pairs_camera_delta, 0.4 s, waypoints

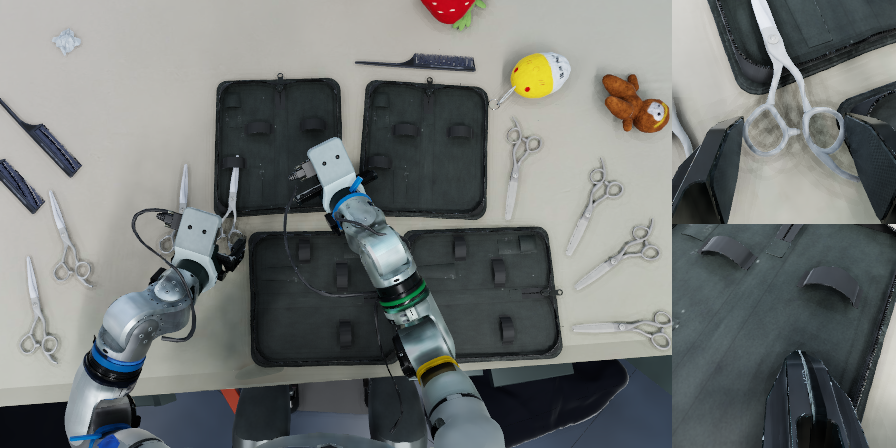R -27 -94 864, -39 -58 71, 88 -47 10, 0. L -167 17 826, 23 -47 85, 95 29 -10, 56. Camera 845, 2 -19 -98

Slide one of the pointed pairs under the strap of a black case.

R: position x=+1 y=+3 z=+4 rotation rx=-0.9 ry=-0.1 rz=-0.2 | L: position x=+5 y=-26 z=+18 rotation rx=+5.1 ry=-2.4 rz=-4.1 grip=-41
